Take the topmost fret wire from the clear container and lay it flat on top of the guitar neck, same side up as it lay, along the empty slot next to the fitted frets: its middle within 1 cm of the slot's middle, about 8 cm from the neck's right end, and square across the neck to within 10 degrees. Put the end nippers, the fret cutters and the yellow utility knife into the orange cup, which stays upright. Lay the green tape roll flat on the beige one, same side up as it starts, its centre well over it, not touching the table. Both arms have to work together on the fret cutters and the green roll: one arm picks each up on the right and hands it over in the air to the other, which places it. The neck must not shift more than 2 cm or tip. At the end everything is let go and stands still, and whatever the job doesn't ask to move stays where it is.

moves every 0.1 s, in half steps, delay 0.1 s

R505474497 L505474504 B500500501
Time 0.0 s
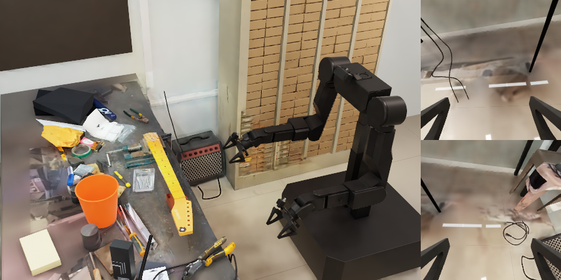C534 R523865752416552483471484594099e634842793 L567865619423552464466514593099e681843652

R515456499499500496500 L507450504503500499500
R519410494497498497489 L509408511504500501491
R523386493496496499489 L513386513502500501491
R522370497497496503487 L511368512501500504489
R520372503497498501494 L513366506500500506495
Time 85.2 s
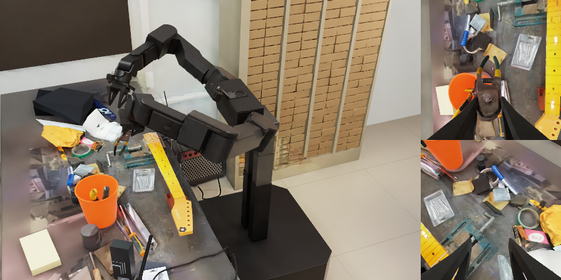C534 R402758692467573440413500548045e455716789 L429738608461589524589530534028e514708567

R444554498504522499494e465520473 L461488445477492501490e480464535
R447558495504522499494e461528470 L461494447477490499490e475460542
R447562493501522496500 L459496444472488497490
R468530489502510501500 L473494468484492499490
R468534489502512501500 L472508489487494494490
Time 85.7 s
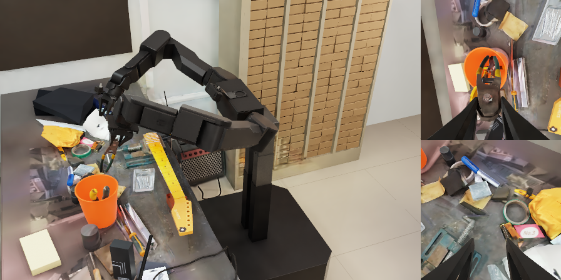C534 R390772692458575450424501565039e447720783 L421738595461592503587536533028e509703574

R459548491502518501500 L469528498483494488490e456476551
R457570484503516497500 L457538503480492485490e441476565
R474548489503510497500e473526474 L475526498481494487490
R470546494503512499500e474530477 L476516503489494490490
R460548489499516502500 L475532506489492484490
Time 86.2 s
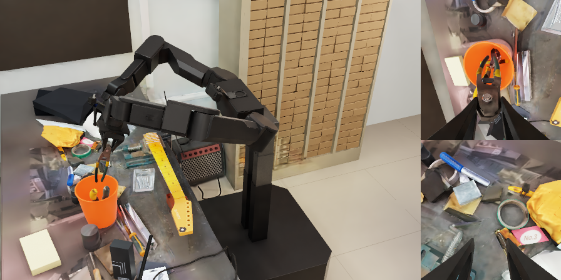C534 R383783690453576456432500573039e441724776 L414744594469595491589532532028e499700583

R454564485503518499500 L464548520487494481490
R473542485503510499500 L474542521490498486490
R473536491501510498500 L480534508494496487490
R468536494500512500500 L481526500494494485490
R470546490503512499500 L477532501492494487490
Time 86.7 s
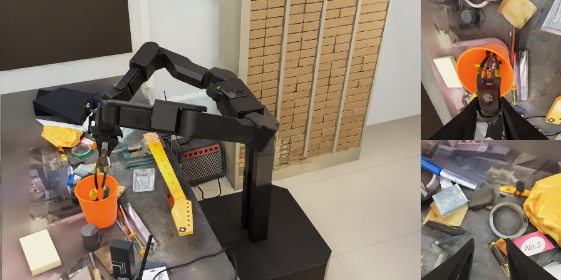C534 R375793689447576462441500581039e436729770 L410752597481597485591523533028e490702591

R481536487501508498500 L478536510491498489490
R487516494e491518489 L485526506493498489490
R492506499 L487516500494498492490
R494500498 L487514500496498492490
R493498502 L489516503496498492490
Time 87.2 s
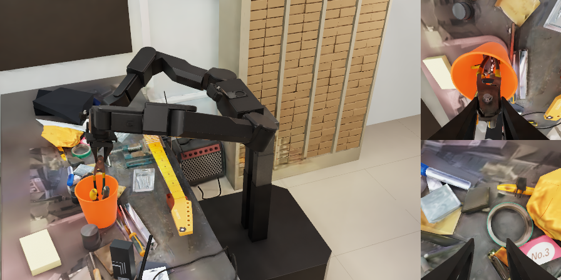C534 R372798687447577464444500583039e433733766 L406758598489598481593517534028e482706596

R494500500 L487516502494498494490
R494500500 L489514503496498494490
L490512505496498494490
L491512503496498494490
L493506502
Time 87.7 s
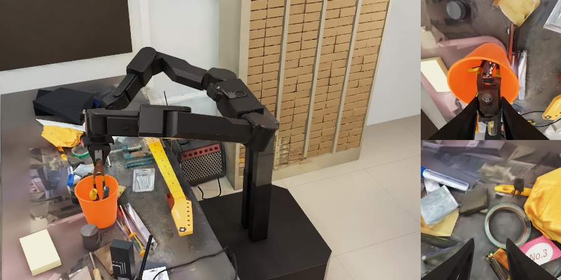C534 R371798687446576465445500584039e433733766 L405762598495598480593511535028e477709600

L496500501
hold
hold
hold
hold
L497496503
